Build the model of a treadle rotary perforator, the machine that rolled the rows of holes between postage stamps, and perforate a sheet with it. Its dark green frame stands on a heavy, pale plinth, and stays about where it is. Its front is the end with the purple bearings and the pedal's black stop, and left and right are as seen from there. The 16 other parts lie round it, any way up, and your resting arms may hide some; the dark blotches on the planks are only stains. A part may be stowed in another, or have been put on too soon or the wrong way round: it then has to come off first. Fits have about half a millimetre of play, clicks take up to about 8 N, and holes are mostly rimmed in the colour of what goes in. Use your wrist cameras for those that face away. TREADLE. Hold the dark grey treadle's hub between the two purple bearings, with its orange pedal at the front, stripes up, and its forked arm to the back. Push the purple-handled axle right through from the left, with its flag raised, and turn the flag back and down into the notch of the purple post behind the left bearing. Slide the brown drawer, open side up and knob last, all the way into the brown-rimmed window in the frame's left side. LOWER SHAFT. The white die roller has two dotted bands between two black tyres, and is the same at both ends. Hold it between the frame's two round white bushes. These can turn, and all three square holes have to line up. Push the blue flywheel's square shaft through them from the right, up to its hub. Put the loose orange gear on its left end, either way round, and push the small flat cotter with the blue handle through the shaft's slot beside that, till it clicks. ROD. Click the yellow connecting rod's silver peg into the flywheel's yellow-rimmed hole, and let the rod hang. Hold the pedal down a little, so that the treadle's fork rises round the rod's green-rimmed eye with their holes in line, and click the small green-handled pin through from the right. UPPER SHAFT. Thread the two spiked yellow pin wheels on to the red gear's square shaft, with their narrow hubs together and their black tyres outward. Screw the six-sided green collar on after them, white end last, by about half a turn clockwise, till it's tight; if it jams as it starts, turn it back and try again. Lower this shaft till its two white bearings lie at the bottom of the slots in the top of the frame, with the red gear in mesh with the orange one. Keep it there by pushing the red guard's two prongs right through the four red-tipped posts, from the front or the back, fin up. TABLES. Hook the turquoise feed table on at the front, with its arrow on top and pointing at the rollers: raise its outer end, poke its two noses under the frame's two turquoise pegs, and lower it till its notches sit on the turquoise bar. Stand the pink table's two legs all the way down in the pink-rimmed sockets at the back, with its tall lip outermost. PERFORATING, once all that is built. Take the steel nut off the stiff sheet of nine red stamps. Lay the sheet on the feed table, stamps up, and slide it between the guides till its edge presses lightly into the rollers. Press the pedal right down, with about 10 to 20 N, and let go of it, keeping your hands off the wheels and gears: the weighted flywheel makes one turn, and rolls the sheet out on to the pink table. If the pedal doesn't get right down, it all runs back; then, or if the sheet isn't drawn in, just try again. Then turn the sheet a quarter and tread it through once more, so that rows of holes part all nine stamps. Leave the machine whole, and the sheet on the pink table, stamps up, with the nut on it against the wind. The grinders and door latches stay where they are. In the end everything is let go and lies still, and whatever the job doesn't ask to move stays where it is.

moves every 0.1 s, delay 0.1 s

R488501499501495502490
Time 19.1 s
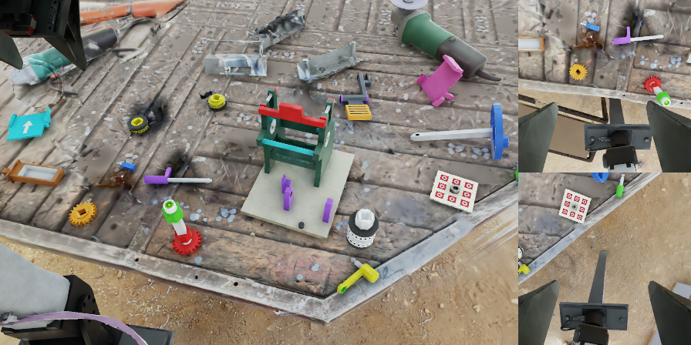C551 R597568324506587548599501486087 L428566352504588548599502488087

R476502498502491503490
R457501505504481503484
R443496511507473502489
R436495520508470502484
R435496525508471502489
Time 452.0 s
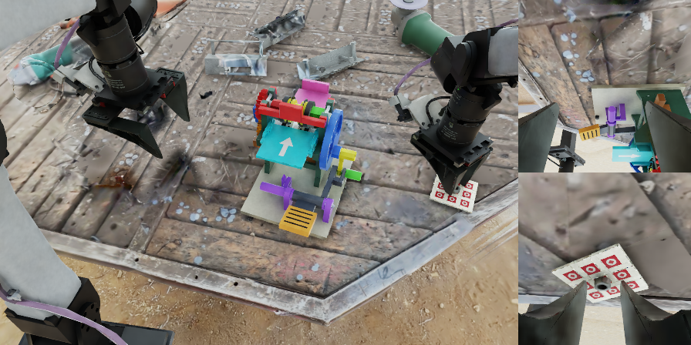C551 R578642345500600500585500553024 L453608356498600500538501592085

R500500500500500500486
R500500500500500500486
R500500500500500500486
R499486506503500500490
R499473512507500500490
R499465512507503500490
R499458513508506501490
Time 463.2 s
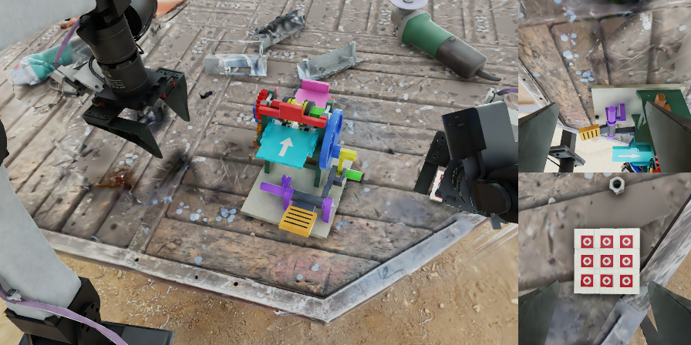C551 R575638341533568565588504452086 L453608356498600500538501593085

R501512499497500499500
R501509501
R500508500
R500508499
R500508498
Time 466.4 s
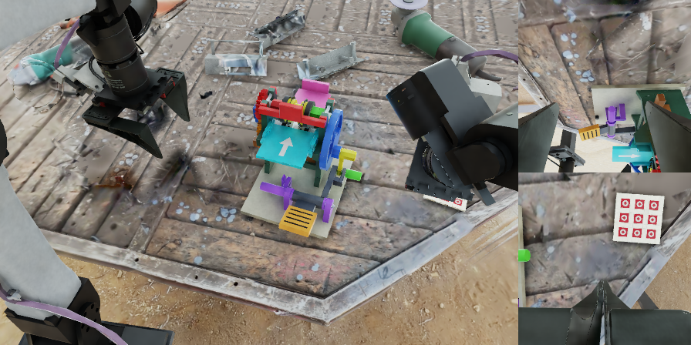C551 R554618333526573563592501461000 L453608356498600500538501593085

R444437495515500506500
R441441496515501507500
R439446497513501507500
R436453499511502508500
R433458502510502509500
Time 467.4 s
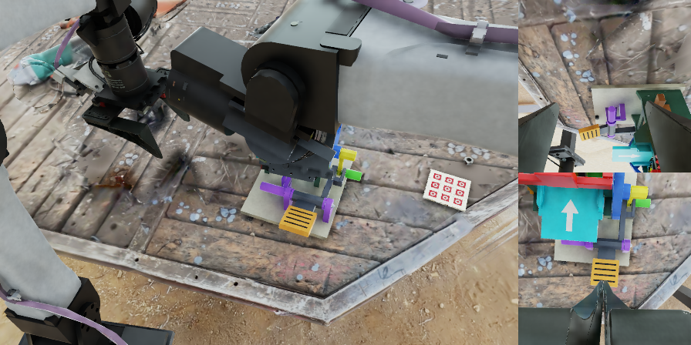C551 R506597327521573565594502467000 L453608356498600500538501593085

R466511521500508504500
R484512520501505502500
R494514520502502501500
R501500517504501503500
R505489512505500503500
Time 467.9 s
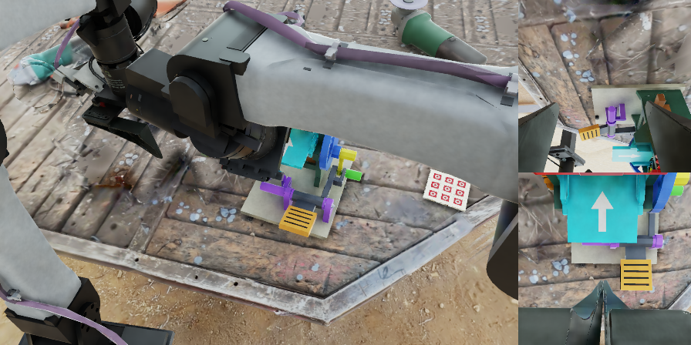C551 R497606333525576560592500461000 L453608356498600500538501593085

R501493508504499501500
R499500506502499500500
R499497505
R499497505
R499496505503499500500
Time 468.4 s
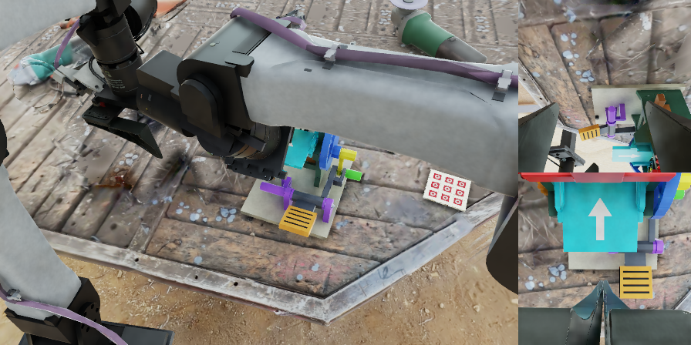C551 R498608334526576559592499461000 L453608356498600500538501593085

R498495505504499500500
R498495505504499500500
R498495505504500500500
R500495504503500500500
R500495504
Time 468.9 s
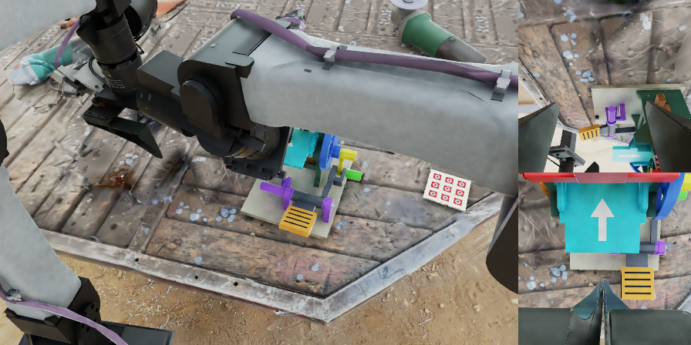C551 R498608334525576560592500461000 L453608356498600500538501593085

R500495503
R500496502
R499497501
R499497500
R499497500
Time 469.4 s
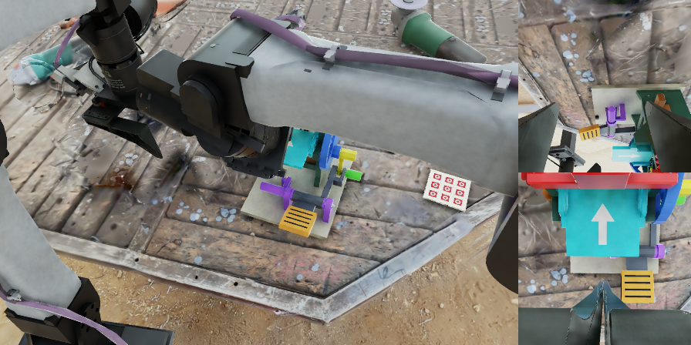C551 R498607335526575561592500461000 L453608356498600500538501593085

R499497500
R499498500
R499498500
R499498500
R499498500
R499498500
R499498500
R499498500
R499498500
R499498500
R499498500
R499498500
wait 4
R509487499501500502519
R517475498502500504519
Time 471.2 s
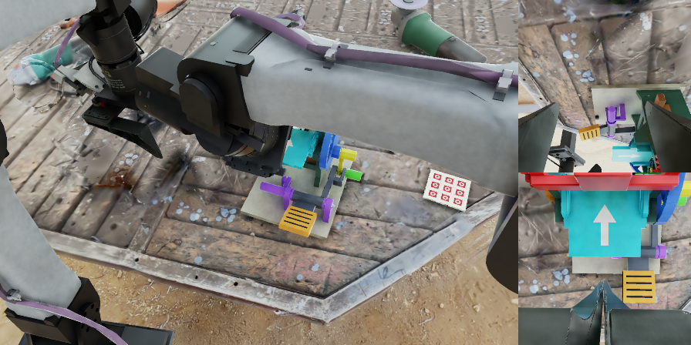C551 R498607336525575562592501461002 L453608356498600500538501593085

R537469497502501504532
R554472497500502502519
R567484497498502499529
R569494496497502498519
R568509494496500496529
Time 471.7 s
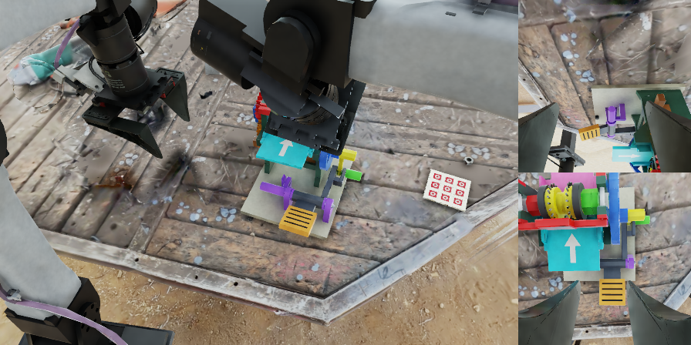C551 R515593336523573564590510457050 L453608356498600500538501593085

R566518493497499496520
R563531493496499495524
R561539492496498494513
R556548492496498493507
R553554491495497493500
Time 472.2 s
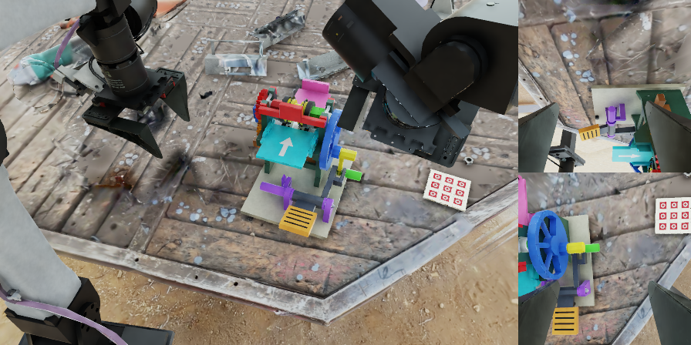C551 R541598337525571566588513454086 L453608356498600500538501593085

R550559491495497493500
R549562491495497493500
R545562490494497492500
R542561489494497492500
R534558490492496493500
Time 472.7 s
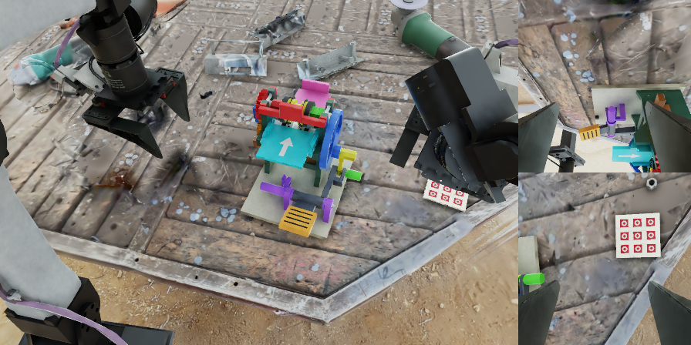C551 R561618338529567569587512452086 L453608356498600500538501593085

R527555490489496493500
R517545494489496495500
R511539495490496496500
R507531495492496498500
R506526493492497498500
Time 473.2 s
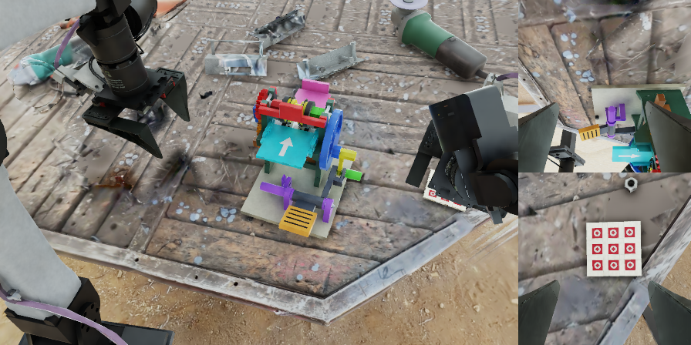C551 R569630340532567567588506452086 L453608356498600500538501593085

R504524491492497498500
R503521490493498499500
R502519490494498499500
R503519489494499499500
R503519489494499499500
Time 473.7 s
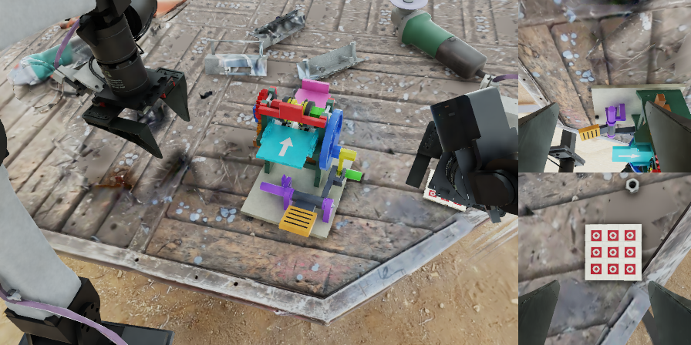C551 R570631340531567567588505454086 L453608356498600500538501593085

R503519489494499499500
R502515492494499499500
R501509496497499500500
R500504498
R500502498
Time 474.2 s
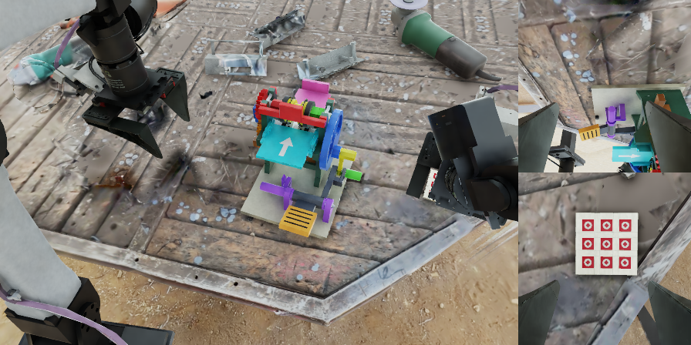C551 R570636338531570564589502454086 L453608356498600500538501593085

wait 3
R501500501
R502501503
R503503504
R503505505
R503506505
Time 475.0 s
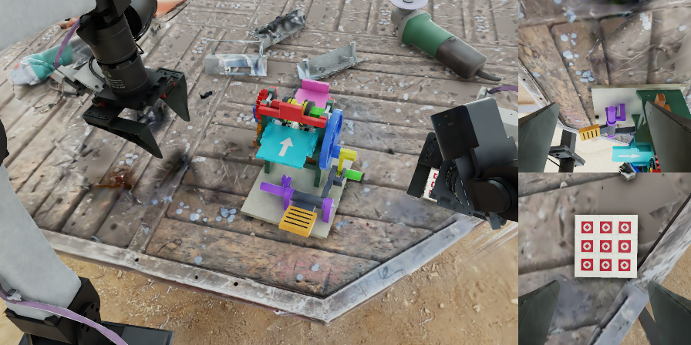C551 R571636339531570564589503454086 L453608356498600500538501593085

R503507505
R503506506
R503506505499500499500
R503506505
R502505505
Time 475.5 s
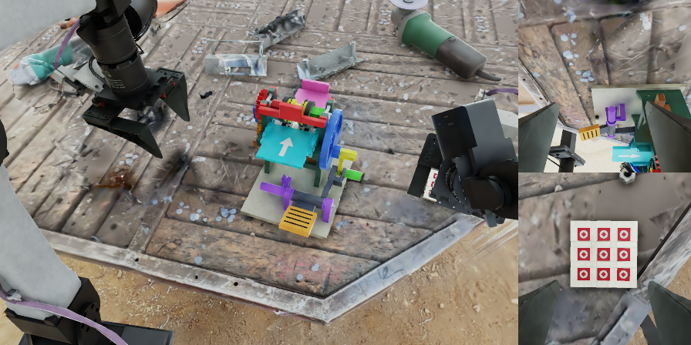C551 R572639340531571564589502454086 L453608356498600500538501593085

R501503505
R501502504
R500501503
R500501503
R500501502
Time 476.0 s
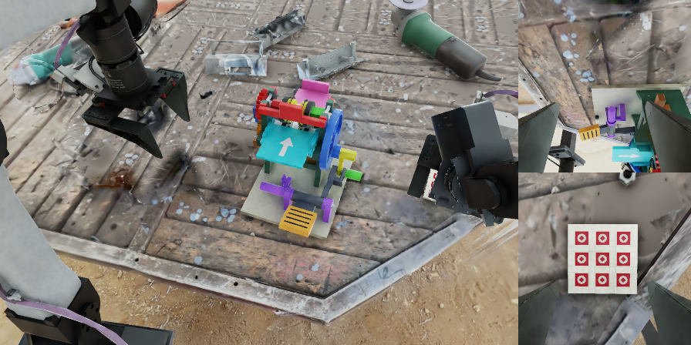C551 R573641341532571563589501454086 L453608356498600500538501593085

R500501502
hold
R500502501
hold
hold
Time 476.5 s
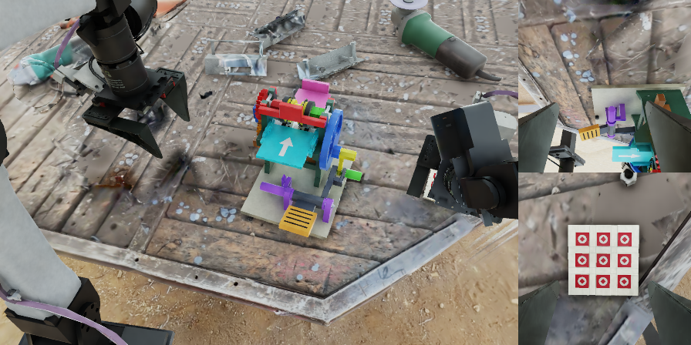C551 R573641342532571563589501454086 L453608356498600500538501593085

R500501500
R500501501
R500502500
R500502500
R500502500
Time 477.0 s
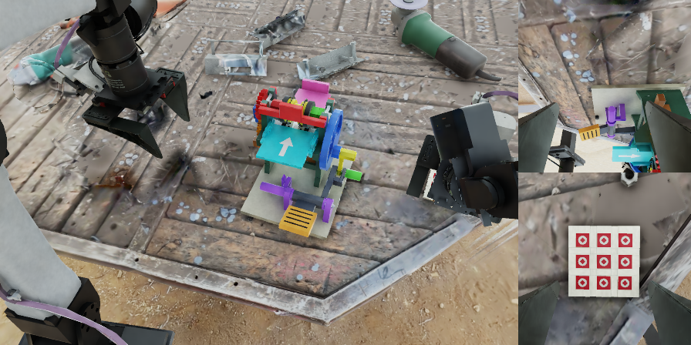C551 R573641342532570564589502454086 L453608356498600500538501593085

R500502499
R500502499
R500502499
R500502499
R500502498
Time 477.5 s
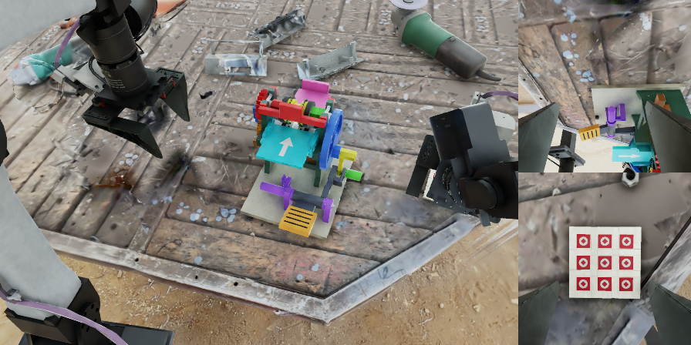C551 R573642342532570564589502454086 L453608356498600500538501593085

R500502499
hold
hold
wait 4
R500502499
R500502499
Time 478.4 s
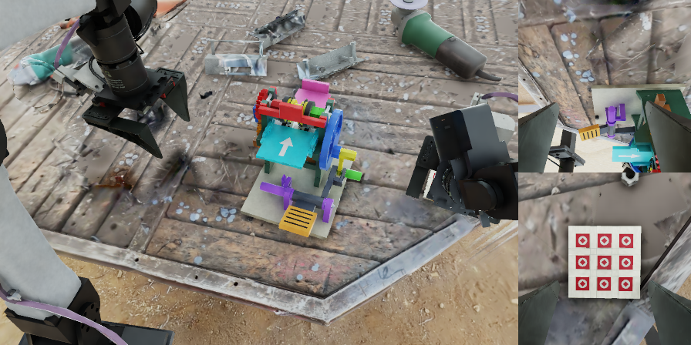C551 R573642342532570564589502454086 L453608356498600500538501593085

R500502499
R500503499
R500503499
R500503499
R500500500
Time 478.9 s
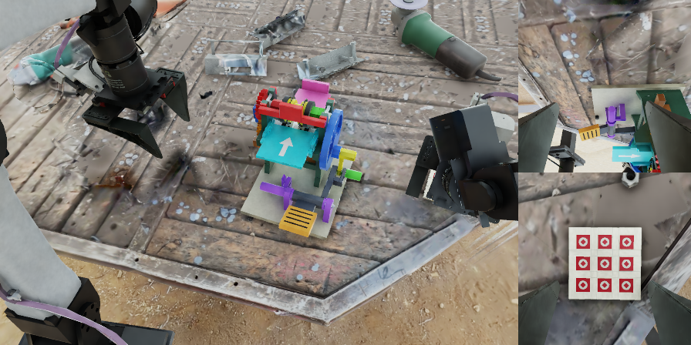C551 R573642343532570564589502454086 L453608356498600500538501593085

hold
R500499500
R500498500
R499497499
R499496499
R499495500
R499493501
R499493501
R499493501501500500475
R499493501501500500475
R499494501501500500486
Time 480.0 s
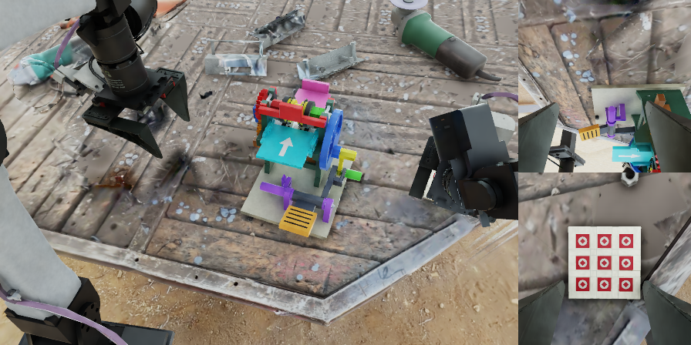C551 R573642342532570563589502454073 L453608356498600500538501593085

R499493503502500500493
R500494503502500500493
R500494503502500500493
R500495504
R499495504
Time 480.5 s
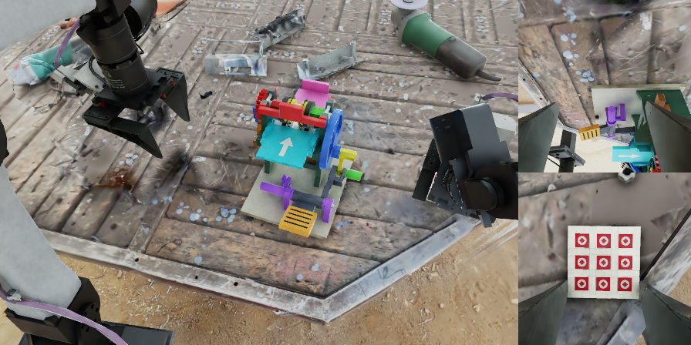C551 R573642341532571563589501454069 L453608356498600500538501593085

R499495504
R500495504
R500495504
R500496504
R499497503
R499497503
R500498503
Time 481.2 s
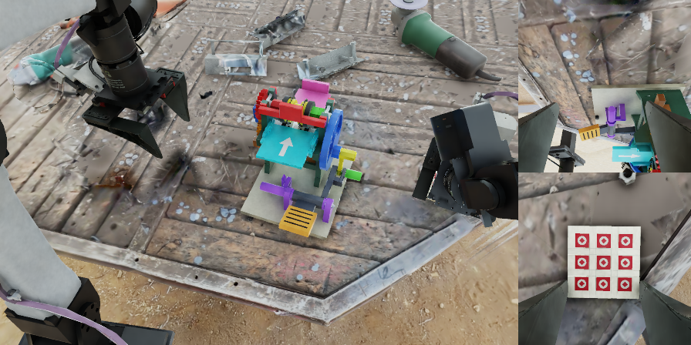C551 R573641342532571563589501454069 L453608356498600500538501593085

R500498503
R500498502
hold
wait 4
R498486506503500501490
R497472513506500502490
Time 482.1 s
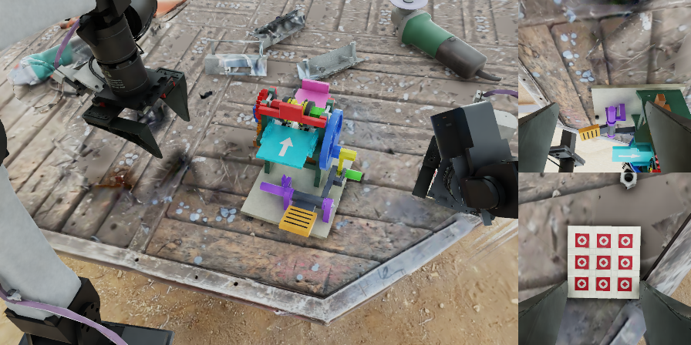C551 R573640342532570564589502454069 L453608356498600500538501593085

R493465509506502502490
R489466502505504501490
R479470491502506502504
R468470486501508504500
R458473483499509506490
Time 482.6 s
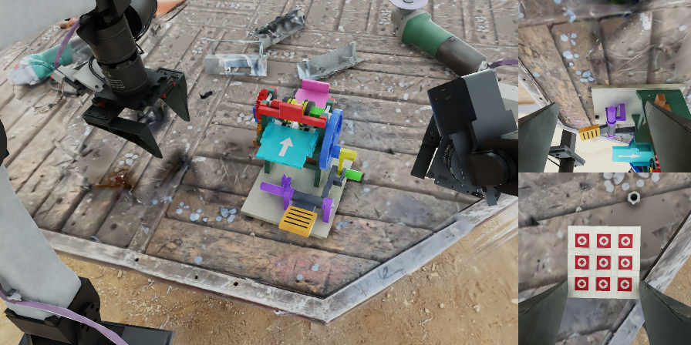C551 R568627342533568565588502453069 L453608356498600500538501593085

R452478482498510508490
R450477480499510508490
R450476479500509507490
R450475479500507506490
R449474479500505506490
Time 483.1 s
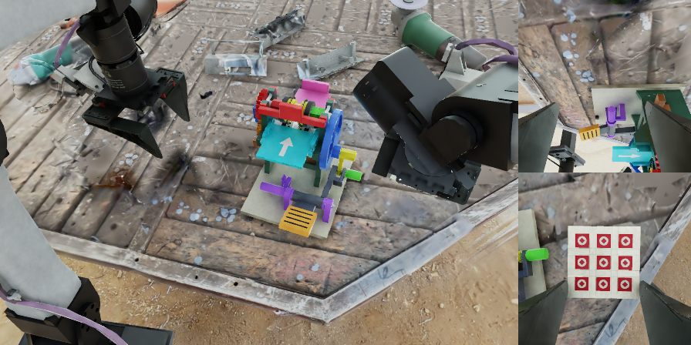C551 R549614332533574559586502450069 L453608356498600500538501593085

R444476477497501506490
R440479474495498505504
R437482478494495504500
R436486481494493503490
R436493490495493501490
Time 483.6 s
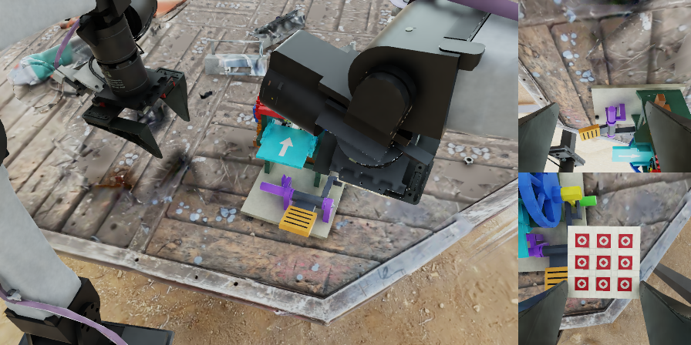C551 R529601322527577557589503454069 L453608356498600500538501593085

R436499496495493499490
R440508511499496498504
R443514522503499497500
R459519530505502497490
R471523535506504498490
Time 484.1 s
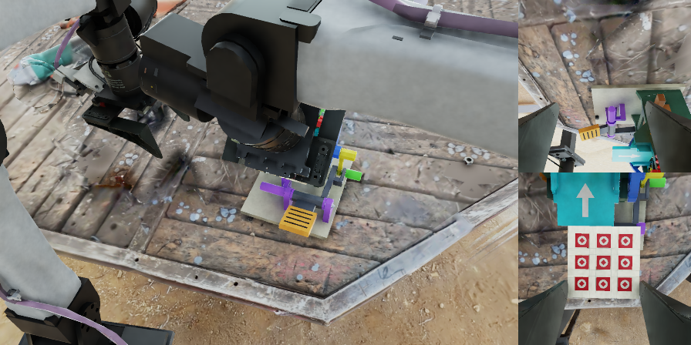C551 R500596326519578560593506463069 L453608356498600500538501593085

R493520528504503497490
R507516521502502496504
R515515515500501494500
R515518509498500493490
R511523504496499492490
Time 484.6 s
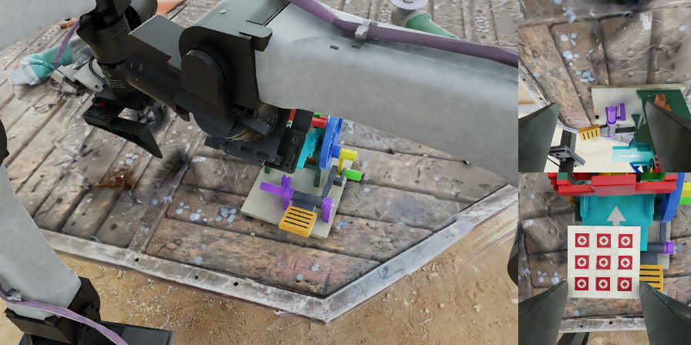C551 R495599335519575564592510461069 L453608356498600500538501593085

R508529502495500491490
R507527500496500492504
R506526500496500492500
R507525500496500492490
R506523500496500492490
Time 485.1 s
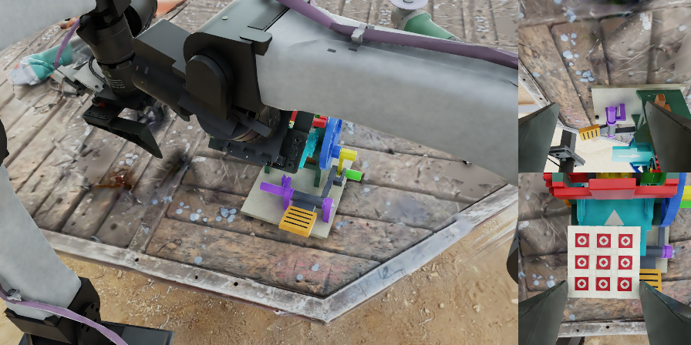C551 R496601336520575564592508462069 L453608356498600500538501593085

R506523500496500493490
R506523500496501493504
R506520500497501494500
R505512500498501496490
R504505500
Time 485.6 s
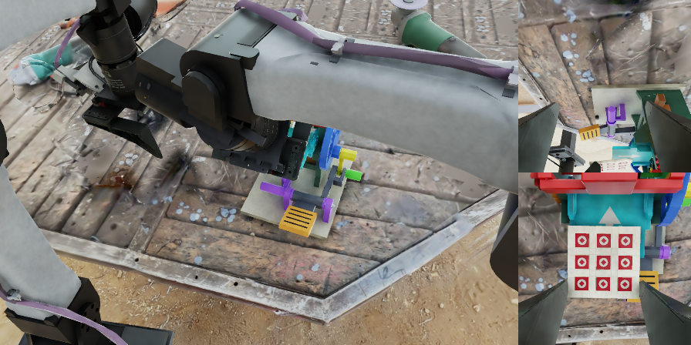C551 R497606336524575561592502462069 L453608356498600500538501593085

R502500500
R502500500500500499504
R500499499
R500500499500500500490
hold
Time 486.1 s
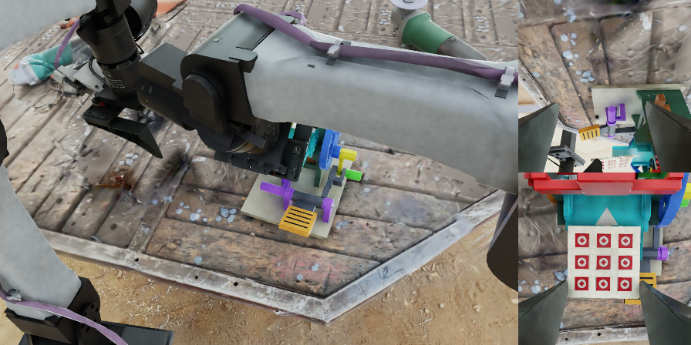C551 R497607336525575561592501461069 L453608356498600500538501593085

hold
R500500499500500500504
hold
R500501500500500500490
R500503500
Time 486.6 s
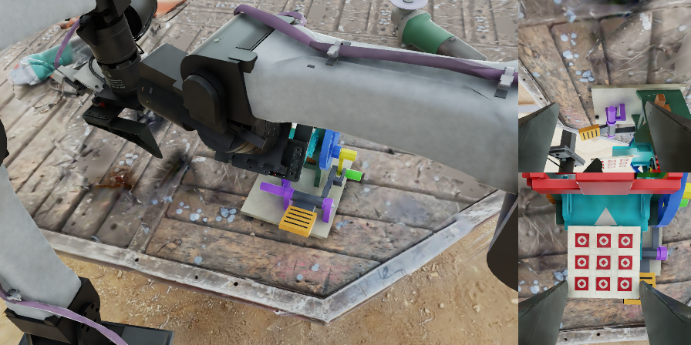C551 R498607336525575561592501461069 L453608356498600500538501593085

R501505500
R501504500499500500504
R499500502500500501490
R498498503500500502493
R499498503500500502493
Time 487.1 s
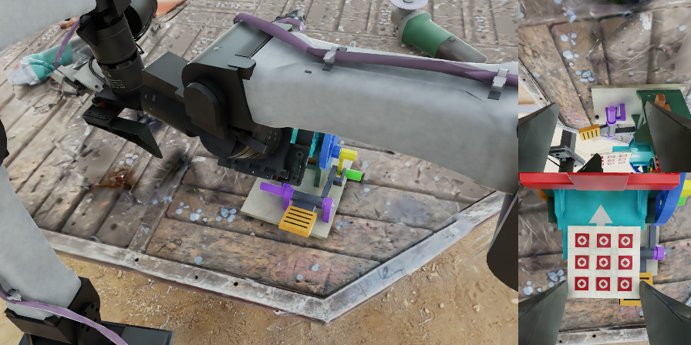C551 R499609336526575560592499461069 L453608356498600500538501593085

R499498503500500502493
R499498503
R499498503
R498498502
R498499501
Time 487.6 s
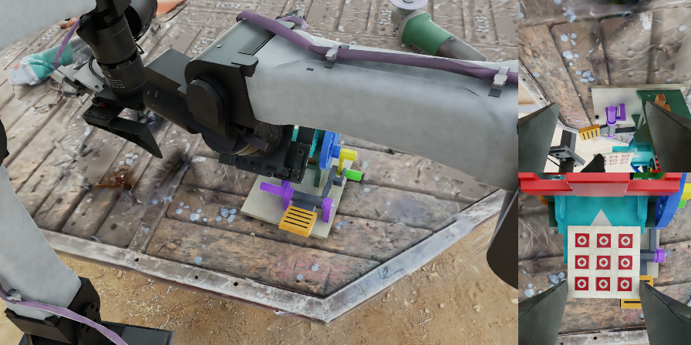C551 R499609337526575560592499461069 L453608356498600500538501593085

R498498501
R499498501
R499499502
R499499502
hold
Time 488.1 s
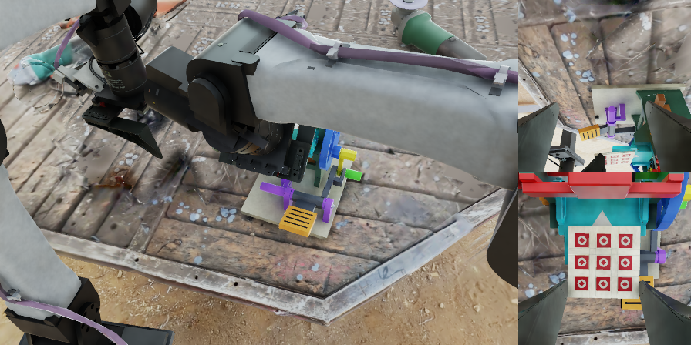C551 R499609337526575560592500461069 L453608356498600500538501593085

R499499501
R500499501
hold
R500499501
hold
R500499501
R500499502
R501499502
R501499504
R502499505
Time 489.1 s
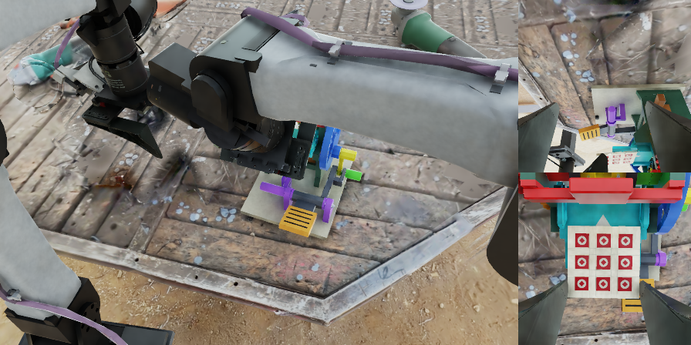C551 R499609338525576560592500461069 L453608356498600500538501593085

R503499507501500500490
R503499508
R503499507
R503499507501499499504
R503499507
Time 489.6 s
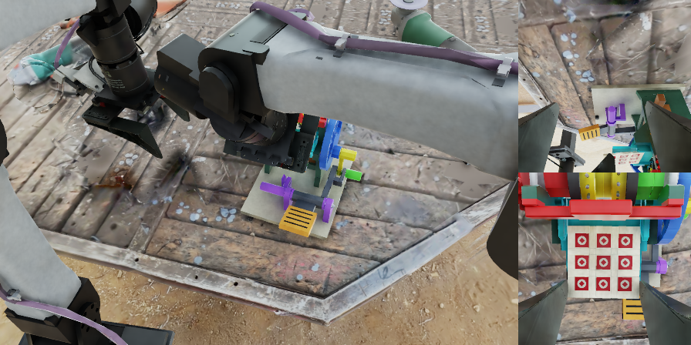C551 R500609341525576561592501461069 L453608356498600500538501593085

R504499507501500498490
R504500507
R503500508
R502500508501500499504
R502500508
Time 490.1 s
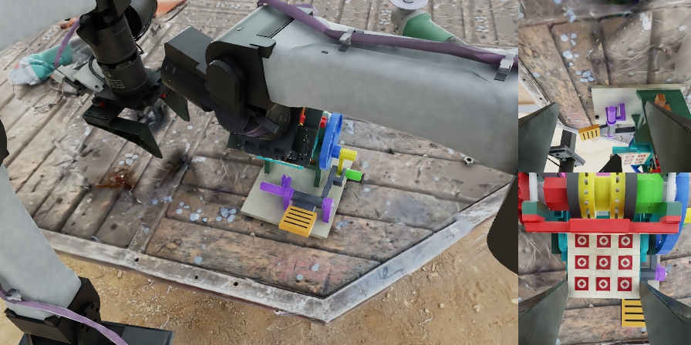C551 R501609344525575561592501461069 L453608356498600500538501593085

R503500509502500499490
R502500508
R503500506
R502501505501500498504
R502501505
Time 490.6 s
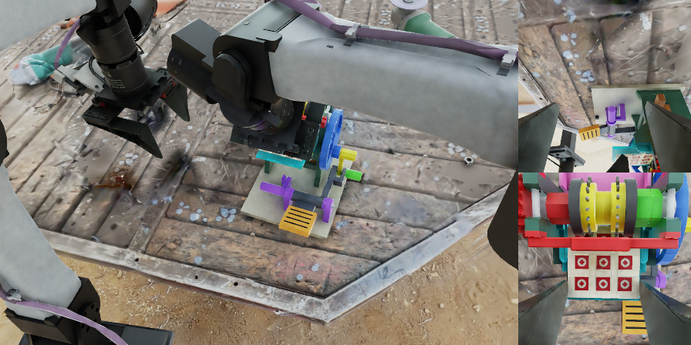C551 R502608346525575561592501461069 L453608356498600500538501593085

R502501505501500498490
R502501505
R501501505
R501501505502500498504
R501501505
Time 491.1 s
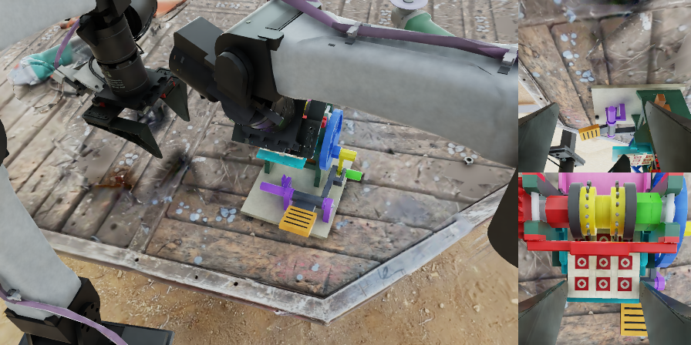C551 R503608347525575561593501462069 L453608356498600500538501593085

R501501505502501499490
R501501504
R501501504
R501501504502501499504
R501501503
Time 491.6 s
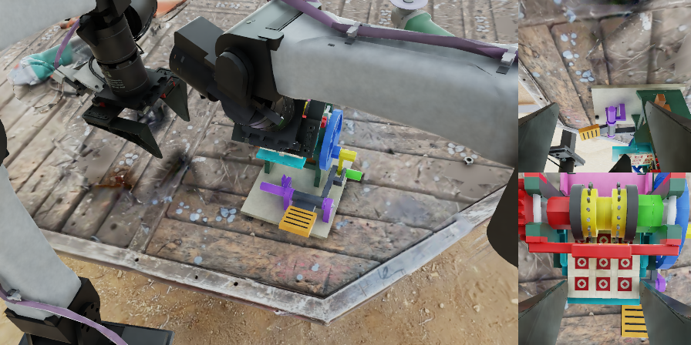C551 R502609347525575562593501462069 L453608356498600500538501593085

R501500502501501499490
R501500502
hold
R500499500500500500504
hold
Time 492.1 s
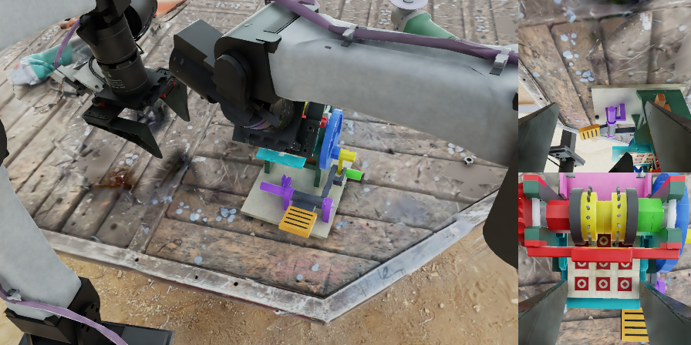C551 R503609348526574562592500462069 L453608356498600500538501593085

R500499500500500500490
R500499500500500500514
R500499500500500500509
R500499500500500500506
R499500498
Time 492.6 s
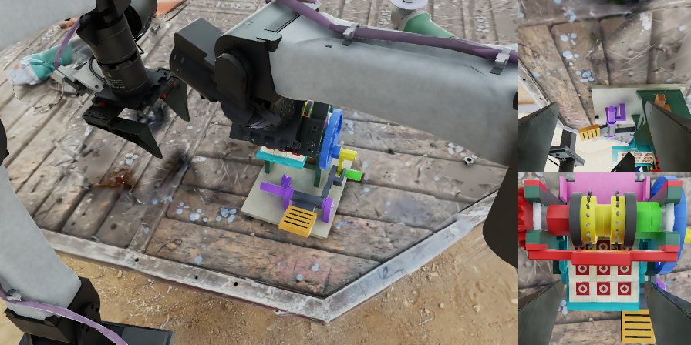C551 R503609348526573563592500461079 L453608356498600500538501593085

R499501497
R499501497
R499501498
R496499491 L506493499501507500488
R492497485 L513485498503514500488
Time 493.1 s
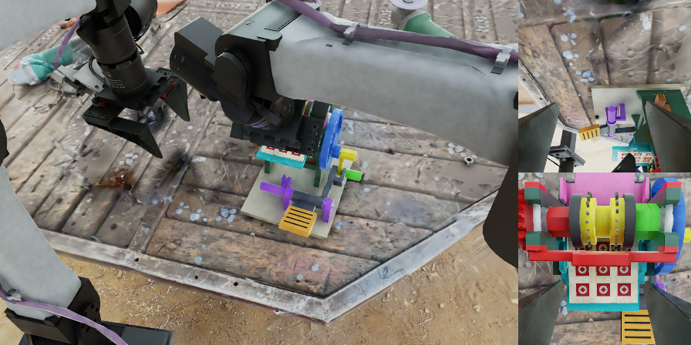C551 R504608348527573563592499461078 L453608356498600500538501592083

R496478480501501504500 L520477495505525500481
R498461475505503508500 L526474490505534499487
R521458474505510509500 L528474486505541500481
R543455476506517511500 L529474484505544500488
R556450484504523516500 L530476484505546500481
